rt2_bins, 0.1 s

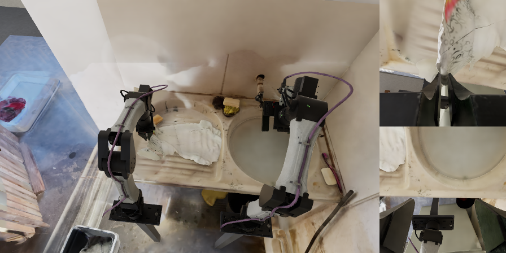R 275 -279 325, 49 -1 -87, 0 -100 1, 87. L 303 229 127, 9 4 -99, 24 -97 -2, 9. Camera -185 7 998, 54 3 -84, 10 -100 2

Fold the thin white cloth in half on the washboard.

0 128 128 128 128 128 128 0 128 128 128 128 128 128 255
